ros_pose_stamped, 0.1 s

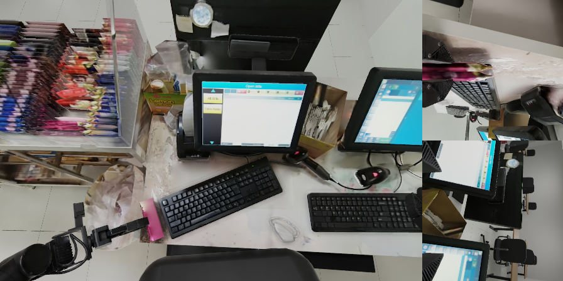R 268 -453 391, 90 35 -28, 36 -93 -1, 103. L 162 246 46, 36 -83 -42, 16 -39 91, 22. Camera 163 11 895, 35 1 -94, 3 -100 0
right_pose: {position: {x: 0.2677, y: -0.4531, z: 0.3909}, orientation: {x: -0.788, y: -0.142, z: -0.588, w: 0.113}}
right_gripper: {position: 0.1030}
left_pose: {position: {x: 0.1625, y: 0.2460, z: 0.0462}, orientation: {x: 0.826, y: 0.168, z: 0.108, w: 0.527}}
left_gripper: {position: 0.0225}

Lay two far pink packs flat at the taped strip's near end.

left_pose: {position: {x: 0.1618, y: 0.2443, z: 0.0409}, orientation: {x: 0.826, y: 0.167, z: 0.108, w: 0.528}}
left_gripper: {position: 0.0207}
